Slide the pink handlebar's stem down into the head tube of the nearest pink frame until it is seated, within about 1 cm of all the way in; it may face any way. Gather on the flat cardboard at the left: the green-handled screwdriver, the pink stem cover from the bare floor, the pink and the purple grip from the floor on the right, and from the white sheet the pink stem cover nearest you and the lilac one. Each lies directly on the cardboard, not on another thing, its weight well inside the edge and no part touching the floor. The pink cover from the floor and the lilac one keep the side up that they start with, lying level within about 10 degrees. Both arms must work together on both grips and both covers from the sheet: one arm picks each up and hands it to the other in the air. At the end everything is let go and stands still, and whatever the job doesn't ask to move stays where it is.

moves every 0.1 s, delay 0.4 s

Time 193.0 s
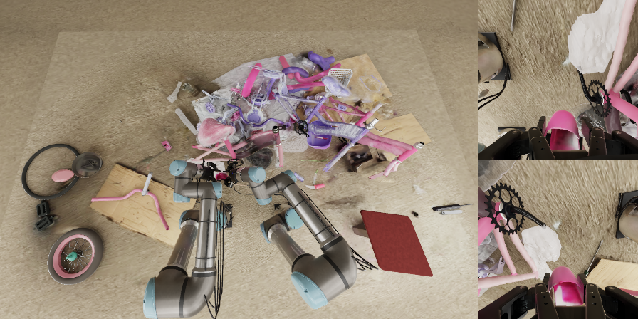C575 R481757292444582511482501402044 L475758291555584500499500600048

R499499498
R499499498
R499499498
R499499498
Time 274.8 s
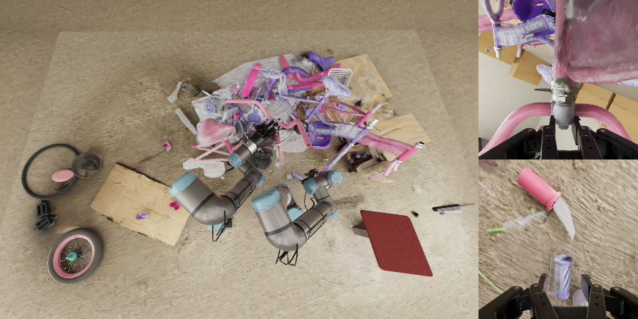C575 R619799294484598513438500422054 L553712359571500570437544564026

L502503500
L502503500
L502503500
L502503500
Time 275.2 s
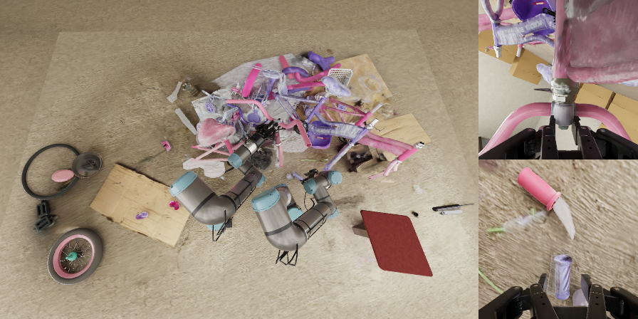C575 R619799294484598513438500422054 L553712359571500570437544564026

L502503500
L502503500
L502503500
L502503500
L502503500
L502503500
L502503500499500500535
L502503500499500500535
L502503500499500500535
L502503499499501500535
L501502500500500500527
L500502500500500500510
hold
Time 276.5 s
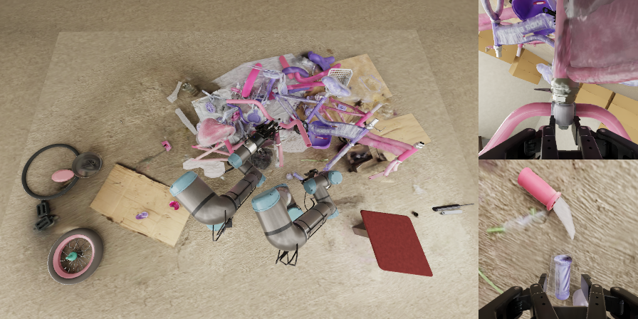C575 R619799294484598513438500422054 L553712358571500570437544564035

hold
hold
hold
hold
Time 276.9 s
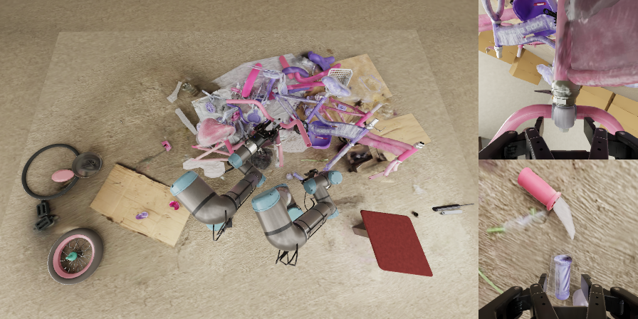C575 R619799294484598513438500422054 L554712358571500570437545564062

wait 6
L500499500500501501500
L498499499501501504500
L496499498502502508500
L492498496503502513500
L489499493504503519500
L484500490505505524500
L480502485506507528500
